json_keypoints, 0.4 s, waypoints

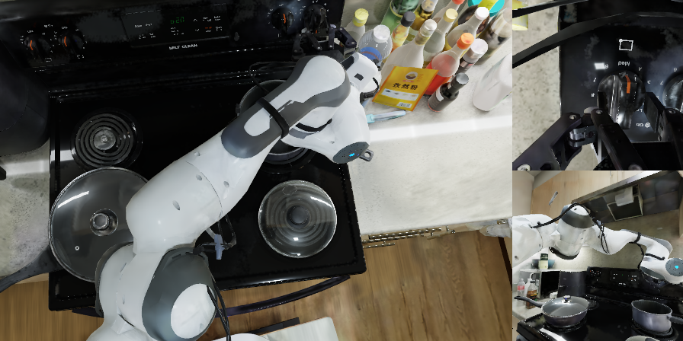R 753 -473 216, 95 -15 -27, 14 99 -5, 40. Camera 249 -195 1044, 25 -7 -96, -27 -96 0
{"arm": {"points": [638.6, -455.5, 247.8, 748.6, -503.1, 217.2, 757.1, -443.8, 214.4]}}

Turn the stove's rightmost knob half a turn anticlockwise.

{"arm": {"points": [626.6, -453.7, 253.9, 736.5, -501.7, 223.3, 745.2, -441.8, 220.7]}}
